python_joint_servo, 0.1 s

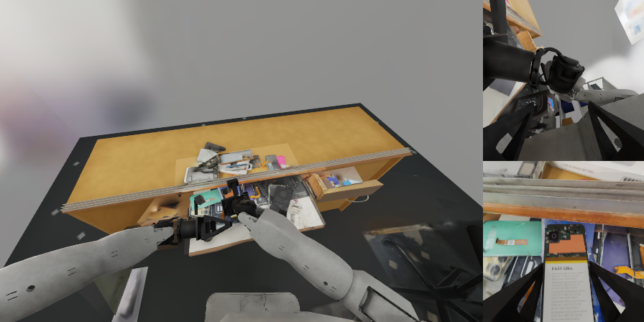R joints -15 -18 53 102 -62 -43 -49, 500 97 28, 57 28 -77, 35 -93 -8, 71. L joints 29 70 -76 -113 106 14 46, 348 105 171, 10 -99 7, -35 3 94, 89. Torso joints -343. Base. Camera 160 59 727, 63 0 -77, 0 -100 0
right.servo_j([-0.256, -0.308, 0.924, 1.775, -1.079, -0.753, -0.861])
right.gripper.move(0.071)
left.servo_j([0.503, 1.226, -1.328, -1.967, 1.847, 0.249, 0.798])
left.gripper.move(0.089)
torso.move(-0.343)
base.move(0.000, 0.000, 0.000)

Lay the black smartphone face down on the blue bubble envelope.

right.servo_j([-0.259, -0.307, 0.925, 1.764, -1.072, -0.744, -0.850])
right.gripper.move(0.031)
left.gripper.move(0.090)
